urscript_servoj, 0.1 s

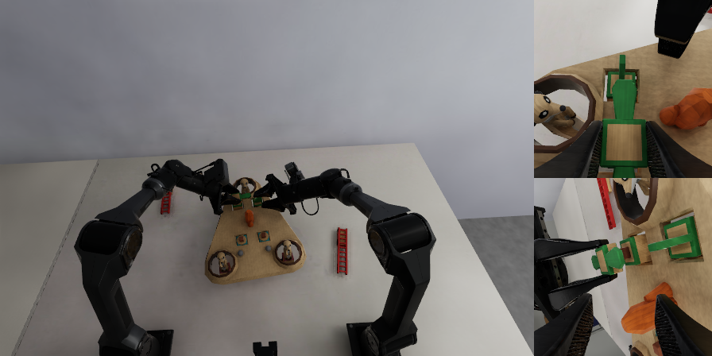R joints 15 110 -71 75 54 -15, 376 -16 181, 17 86 -48, -20 -44 -87, 44. L joints -12 115 -83 -52 59 95, 401 69 164, 10 -71 -70, -99 -15 1, 31. Camera -96 -35 887, 62 0 -79, -3 -100 -3
servoj([0.2670, 1.9246, -1.2399, 1.3039, 0.9383, -0.2572]) # right
rq_move(142) # right
servoj([-0.2101, 2.0122, -1.4566, -0.9119, 1.0296, 1.6620]) # left
rq_move(177) # left

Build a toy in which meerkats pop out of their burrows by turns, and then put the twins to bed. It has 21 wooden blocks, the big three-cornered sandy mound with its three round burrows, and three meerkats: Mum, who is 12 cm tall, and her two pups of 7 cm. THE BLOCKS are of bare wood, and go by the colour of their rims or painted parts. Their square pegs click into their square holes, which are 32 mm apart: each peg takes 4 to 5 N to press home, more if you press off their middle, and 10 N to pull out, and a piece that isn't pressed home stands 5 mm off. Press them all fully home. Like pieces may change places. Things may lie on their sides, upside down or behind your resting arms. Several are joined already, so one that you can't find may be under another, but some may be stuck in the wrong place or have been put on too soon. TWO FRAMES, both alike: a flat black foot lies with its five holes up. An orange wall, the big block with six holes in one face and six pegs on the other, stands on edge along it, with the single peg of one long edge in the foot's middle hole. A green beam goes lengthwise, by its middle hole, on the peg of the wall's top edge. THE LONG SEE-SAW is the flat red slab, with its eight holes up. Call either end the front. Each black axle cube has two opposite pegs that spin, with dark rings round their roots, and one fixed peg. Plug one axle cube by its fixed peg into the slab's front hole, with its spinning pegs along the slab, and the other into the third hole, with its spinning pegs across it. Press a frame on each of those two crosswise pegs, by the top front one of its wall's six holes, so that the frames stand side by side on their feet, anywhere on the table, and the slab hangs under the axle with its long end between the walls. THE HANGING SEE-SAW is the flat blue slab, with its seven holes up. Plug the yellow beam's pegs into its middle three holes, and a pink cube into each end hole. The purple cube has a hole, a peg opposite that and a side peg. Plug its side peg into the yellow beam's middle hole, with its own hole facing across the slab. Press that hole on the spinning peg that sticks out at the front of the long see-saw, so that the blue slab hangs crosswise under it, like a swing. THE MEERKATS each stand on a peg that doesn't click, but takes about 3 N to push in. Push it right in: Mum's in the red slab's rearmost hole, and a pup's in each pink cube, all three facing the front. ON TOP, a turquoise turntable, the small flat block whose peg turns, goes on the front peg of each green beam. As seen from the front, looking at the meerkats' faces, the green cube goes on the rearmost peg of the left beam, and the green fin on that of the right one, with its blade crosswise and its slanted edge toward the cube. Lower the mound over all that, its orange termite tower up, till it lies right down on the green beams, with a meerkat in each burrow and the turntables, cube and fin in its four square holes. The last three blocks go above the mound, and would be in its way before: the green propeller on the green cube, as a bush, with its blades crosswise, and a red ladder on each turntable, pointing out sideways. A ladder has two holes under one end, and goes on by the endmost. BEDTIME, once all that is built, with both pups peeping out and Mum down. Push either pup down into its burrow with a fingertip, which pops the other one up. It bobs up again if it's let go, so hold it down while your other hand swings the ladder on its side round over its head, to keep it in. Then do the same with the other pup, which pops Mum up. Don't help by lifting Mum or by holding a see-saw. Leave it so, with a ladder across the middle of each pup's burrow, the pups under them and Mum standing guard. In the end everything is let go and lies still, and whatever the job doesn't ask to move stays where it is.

servoj([-0.2093, 2.0155, -1.4553, -0.9123, 1.0251, 1.6644]) # left
rq_move(255) # left
